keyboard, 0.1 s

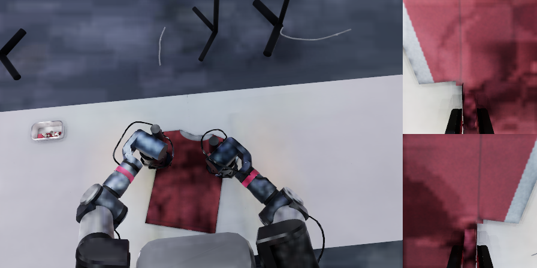R 58 1281 342, 0 100 1, 99 0 -15, 12. L -206 1281 380, 0 100 0, 99 0 -14, 12. Camera 1305, -2 93 37, 100 2 0

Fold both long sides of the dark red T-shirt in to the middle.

R> d1 r1 s3 q2 x4 L> d1 r1 s12 q2 x4
